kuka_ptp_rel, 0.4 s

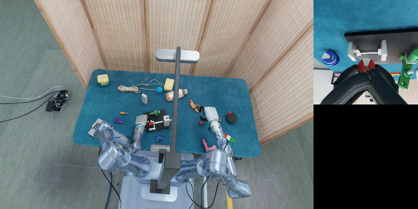R joints -18 -110 74 -105 -65 -7 291, 396 -243 179, 16 74 -66, 93 12 36, 23, tips -30 99 109, -51 118 133, -52 87 95, -55 85 65, -70 83 53. L joints -45 -108 -8 -104 27 91 36, 337 104 59, 7 -73 -68, 99 13 -3, 30, tips 21 99 116, 44 120 138, 38 76 82, 48 74 63, 62 70 51. Camera -155 32 1297, 47 2 -88, 8 -100 2

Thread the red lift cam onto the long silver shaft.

R: GRIP(27.2)
L: PTP_REL {A1 -0.44, A2 -0.48, A3 -0.48, A4 0.27, A5 -0.41, A6 0.12, A7 0.34}
L: GRIP(0.0)
